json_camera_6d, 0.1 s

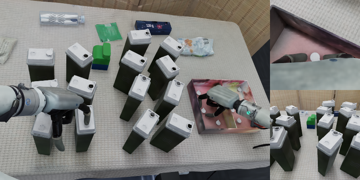R 276 82 1038, -61 62 49, -54 -78 30, 31, tips -13 96 120, -29 121 145, -31 81 89, -41 86 70, -56 84 59. L -152 108 640, 22 89 41, 39 -46 80, 94, tips -11 71 140, -2 152 148, 13 80 96, 28 85 79, 41 88 63. Camera 853, 25 -49 -83
{"right": {"position": [0.276, 0.082, 1.038], "rotation": [-0.573, 0.083, -0.815, -0.544, -0.783, 0.303], "gripper": 0.031, "thumb": [-0.013, 0.096, 0.120], "index": [-0.029, 0.121, 0.145], "middle": [-0.031, 0.081, 0.089], "ring": [-0.041, 0.086, 0.070], "little": [-0.056, 0.084, 0.059]}, "left": {"position": [-0.152, 0.108, 0.640], "rotation": [-0.894, 0.018, 0.447, 0.389, -0.465, 0.796], "gripper": 0.094, "thumb": [-0.011, 0.071, 0.140], "index": [-0.002, 0.152, 0.148], "middle": [0.013, 0.080, 0.096], "ring": [0.028, 0.085, 0.079], "little": [0.041, 0.088, 0.063]}}

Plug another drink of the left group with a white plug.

{"right": {"position": [0.275, 0.084, 1.040], "rotation": [-0.572, 0.083, -0.816, -0.545, -0.782, 0.303], "gripper": 0.027, "thumb": [-0.013, 0.097, 0.119], "index": [-0.029, 0.120, 0.145], "middle": [-0.031, 0.081, 0.089], "ring": [-0.041, 0.086, 0.070], "little": [-0.056, 0.084, 0.059]}, "left": {"position": [-0.155, 0.109, 0.643], "rotation": [-0.896, 0.022, 0.444, 0.383, -0.466, 0.798], "gripper": 0.094, "thumb": [-0.011, 0.071, 0.140], "index": [-0.002, 0.152, 0.148], "middle": [0.013, 0.080, 0.096], "ring": [0.028, 0.085, 0.079], "little": [0.041, 0.088, 0.063]}}
